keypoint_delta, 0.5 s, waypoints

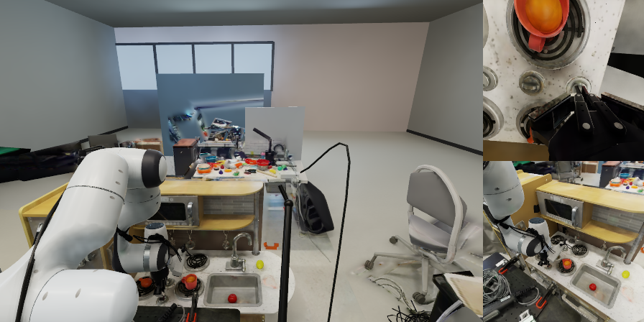R -338 858 795, -1 100 -2, 10 -2 -99, 8. Camera 884, 0 30 95, 100 0 0

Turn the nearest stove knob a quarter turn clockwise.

R503496504510501477470499510
